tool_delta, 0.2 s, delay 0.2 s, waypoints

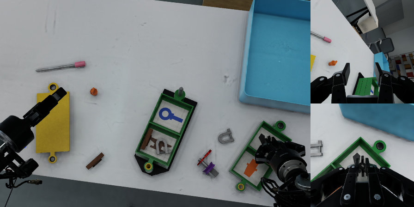R 328 987 145, -1 84 54, 98 -9 15, 17. L -239 823 237, 55 37 75, 53 -85 3, 52. Camera 1019, 0 97 25, 100 0 0

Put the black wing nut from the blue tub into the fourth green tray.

R499499509500501502483 L500500500500500500501
